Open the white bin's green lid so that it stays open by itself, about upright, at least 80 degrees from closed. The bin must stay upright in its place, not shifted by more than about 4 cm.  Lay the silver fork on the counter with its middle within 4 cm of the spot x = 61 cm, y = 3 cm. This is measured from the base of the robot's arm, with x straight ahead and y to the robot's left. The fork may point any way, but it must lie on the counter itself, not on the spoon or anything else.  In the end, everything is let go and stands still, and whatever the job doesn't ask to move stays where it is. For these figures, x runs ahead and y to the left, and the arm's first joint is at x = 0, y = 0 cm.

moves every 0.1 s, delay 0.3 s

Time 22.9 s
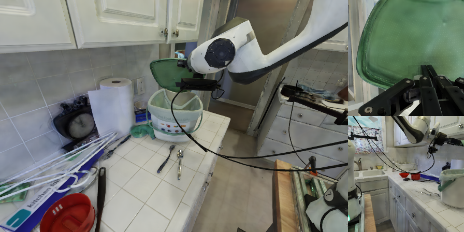C531 R518537429489530595401498489000e620467320

R491495524502500497500
R491496523502500498500
R491496522
R492496521
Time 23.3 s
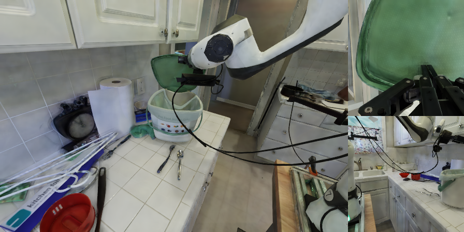C531 R519535436489529595401498489000e619467321

R492496520
R492496520501500497500
R492496520501500497500
R492497517501500497500
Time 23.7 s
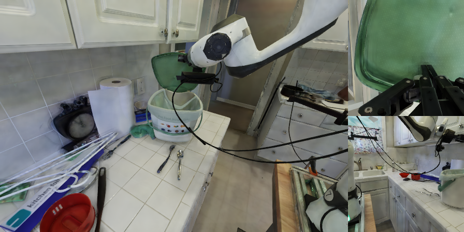C531 R519534439489529595401498489000e617468322

R492499513
R492500511
R492500509
R493500509
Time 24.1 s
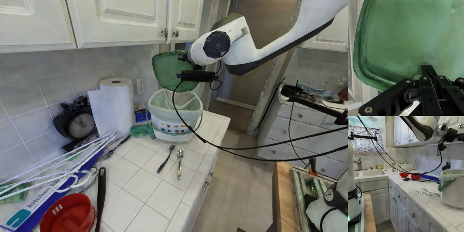C531 R519533442489529595401498489000e616468323

R493500509
R494500508
R495501506
R496501502
